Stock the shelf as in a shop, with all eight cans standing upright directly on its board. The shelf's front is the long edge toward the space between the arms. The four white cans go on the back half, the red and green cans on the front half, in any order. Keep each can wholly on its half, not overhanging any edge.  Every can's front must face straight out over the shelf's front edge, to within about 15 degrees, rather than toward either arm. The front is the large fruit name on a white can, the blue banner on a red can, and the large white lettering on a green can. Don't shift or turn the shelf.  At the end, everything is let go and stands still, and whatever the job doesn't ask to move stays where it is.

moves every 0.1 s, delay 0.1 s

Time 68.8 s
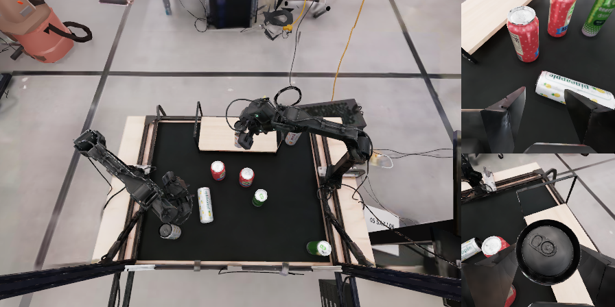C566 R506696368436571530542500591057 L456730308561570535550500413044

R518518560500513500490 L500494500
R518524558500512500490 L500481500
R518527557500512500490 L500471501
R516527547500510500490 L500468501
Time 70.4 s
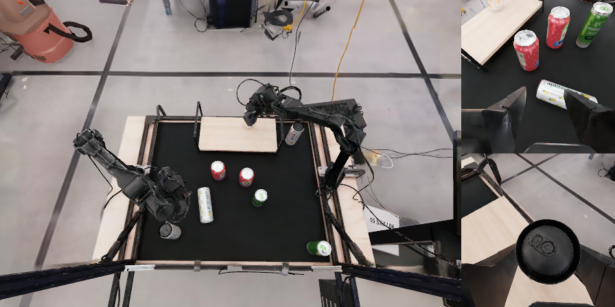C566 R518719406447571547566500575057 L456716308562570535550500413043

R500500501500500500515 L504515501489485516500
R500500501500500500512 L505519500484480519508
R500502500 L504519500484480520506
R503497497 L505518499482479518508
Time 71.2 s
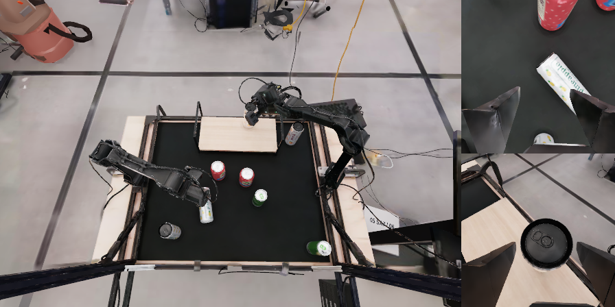C566 R521714404447570547566500575071 L459729308510598516587499451059

R517479488499501499500 L507513496477478509505
R532486481498502497500 L509511496477477507508
R546491475497503496500 L509510495476477506506
R557499472496504496500 L510509495475478504508
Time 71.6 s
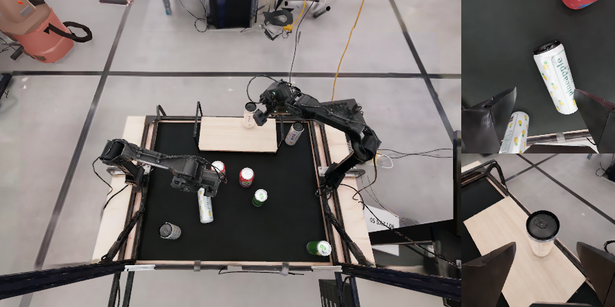C566 R530705397449572546567500574071 L462733307498599486598499482069

R561503471496505496500 L512509496474479502505
R563507471496506496505 L512508497476481500507
R562509471496506497505 L511507498478482498505
R562514471496507497500 L506504498488490499500
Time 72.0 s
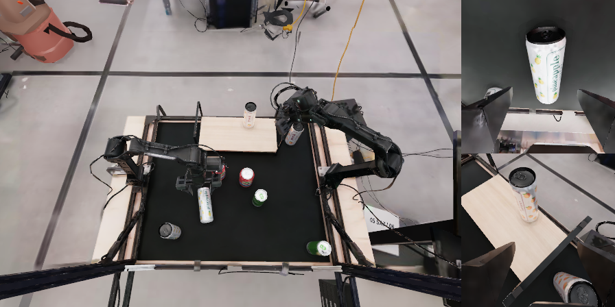C566 R555706386456577547572499569074 L466737305506589454599500512078

R561518471496507496500 L502500500496496500500
R554519475497508496500 L500499500
R546518478497508497500
R533514484497506498500
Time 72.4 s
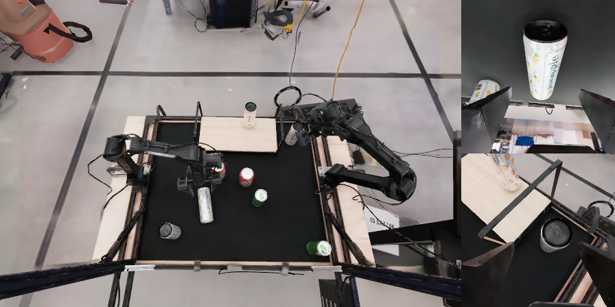C566 R579712375465581547579499561075 L467738305509585449598500518079

R524510489498505499500
R511505494
R503502498
hold
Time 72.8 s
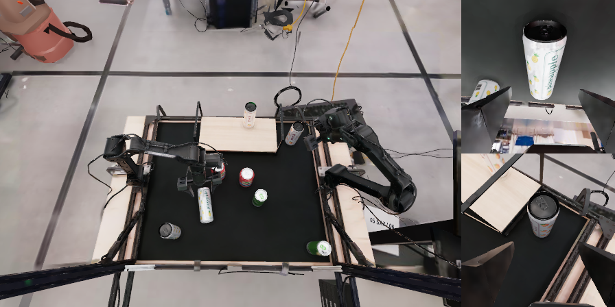C566 R587715371468582547583499556075 L467738305509585449598500518079

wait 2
R496505506 L500511497500501500500
R490510512 L500522494
R484520522 L501532492
R480526529 L502535492
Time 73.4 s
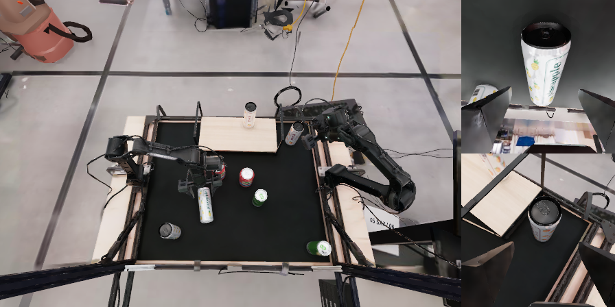C566 R584717375467581548582500557075 L467743303509585449598500517079

R482524527 L502529494
R485520522 L501521495
R489514515 L501513497
R492510511 L500510498
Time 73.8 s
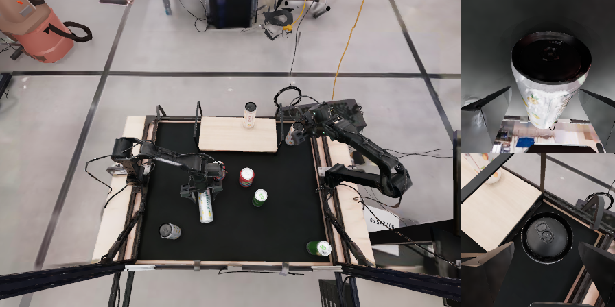C566 R577727385468582547583500556075 L468754301509585449598500517079

R495506506 L500504499500500500464
R497504504 L501501499500500500464
R499503502500500500467 L500500500500500500476
R499503502500500500467 L500500500500500500487
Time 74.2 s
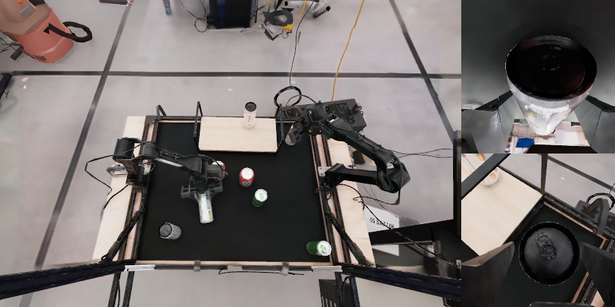C566 R575729387468582547583500556070 L468756301509585449598500518057

R500502500500500500479 L501497500500500500487
R500501500500500500487 L500494500500500500487
R500499499499500499486 L500483500
R500495499499500499486 L501472500
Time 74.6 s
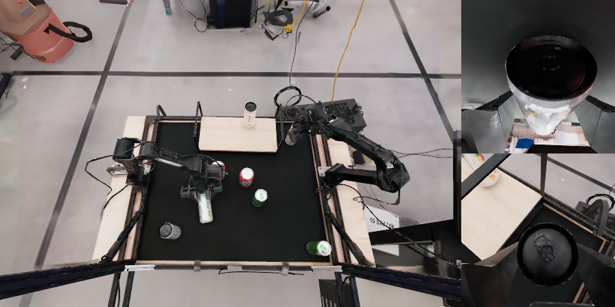C566 R575729387468582548583500556057 L467754301508586449598501518057

R500482500 L501467500
R500471500 L500468499
R500466501 L501480500
R500470500 L501492500
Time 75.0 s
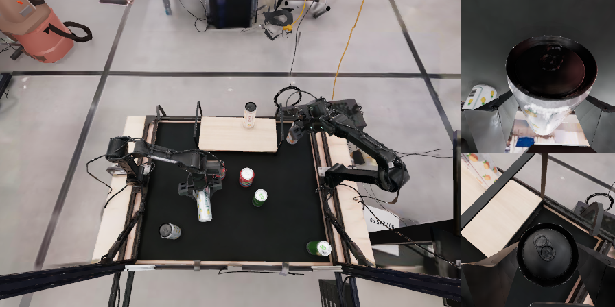C566 R575722387469583546583500556057 L467743301508586449598501518057

R500482500
R500493501
R499498501
hold
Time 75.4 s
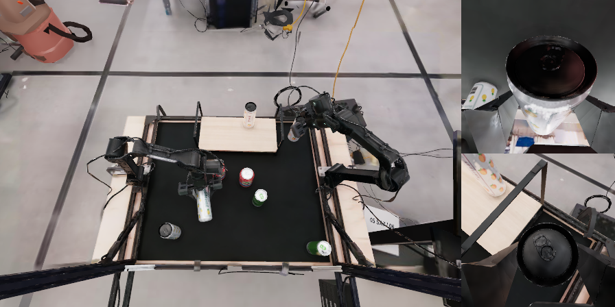C566 R575716387469583546583500557057 L468742301509586449598501518057

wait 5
L496496510504503500490
L493491520507506501490
L489482538513511501490
L485476549518515501490
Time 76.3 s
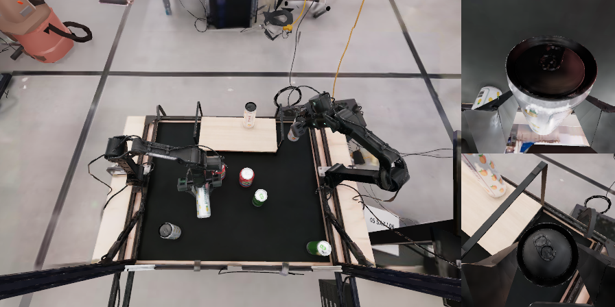C566 R575716387468583546583500556057 L466739306506589454599500511057

L487472558522519499490
L490472561524522498490
L498473559525523496490
L504475557525524495490
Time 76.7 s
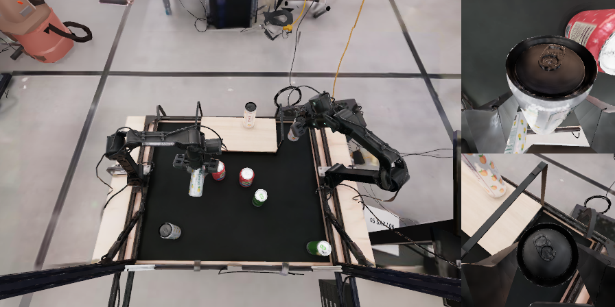C566 R575716387468583547583500556057 L462728329498598481599499483057

L514479553524523493490
L520481552523523491490
L527482556524519489490
L531483559525515486490
